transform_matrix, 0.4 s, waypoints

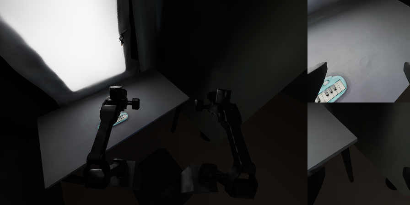R 353 -256 280, 77 -1 -63, -2 -100 -1, 86. L 355 239 278, 78 -3 -63, -4 -100 -1, 86. Camera -112 38 863, 62 4 -78, 5 -100 -1
right matrix: 0.635 -0.022 0.773 0.353 -0.023 -1.000 -0.010 -0.256 0.773 -0.012 -0.635 0.280; gripper: 0.086
left matrix: 0.630 -0.044 0.775 0.355 -0.032 -0.999 -0.031 0.239 0.776 -0.006 -0.631 0.278; gripper: 0.086

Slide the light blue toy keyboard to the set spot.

left matrix: 0.669 -0.077 0.739 0.361 -0.104 -0.995 -0.010 0.252 0.736 -0.070 -0.673 0.265
